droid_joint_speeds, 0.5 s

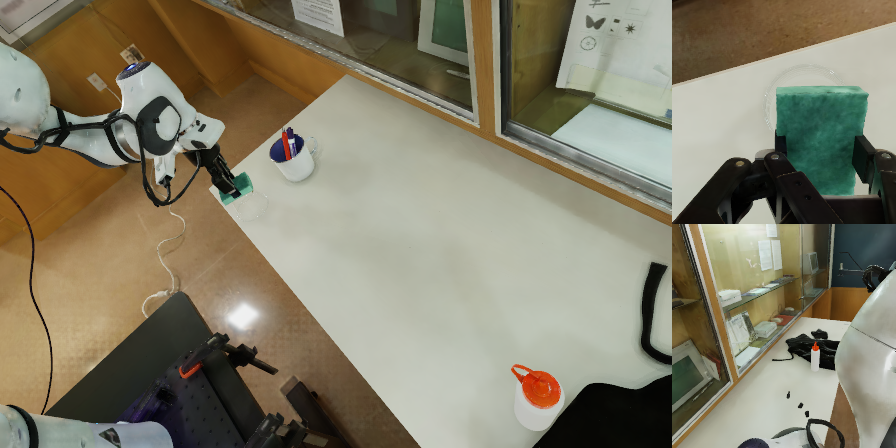R joints 45 38 -3 -112 2 149 60, 448 405 95, -2 -2 -100, 34 94 -2, 49. Camera 388 -391 714, 18 61 -78, 70 -63 -33

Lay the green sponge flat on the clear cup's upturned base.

[-0.02, -0.01, 0.02, -0.01, 0.01, 0.01, -0.01, 0.09]
